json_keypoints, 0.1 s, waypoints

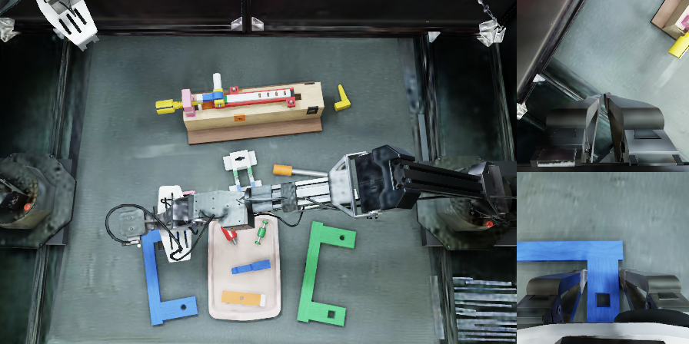R -66 182 13, -9 49 -87, 99 17 -1, 36. L 277 305 228, 9 -5 -100, -79 -61 -4, 1. Camera -180 -17 993, 25 -1 -97, 1 -100 1
{"right": {"points": [-54.9, 122.5, 117.0, -93.2, 176.9, 13.3, -38.4, 186.4, 13.0]}, "left": {"points": [267.1, 311.5, 347.0, 268.9, 299.0, 227.2, 285.7, 311.9, 228.0]}}

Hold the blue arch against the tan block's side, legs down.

{"right": {"points": [-56.6, 122.1, 139.9, -77.1, 179.3, 35.9, -57.4, 182.8, 35.9]}, "left": {"points": [258.1, 296.0, 346.9, 250.1, 271.6, 227.4, 285.5, 301.6, 227.9]}}
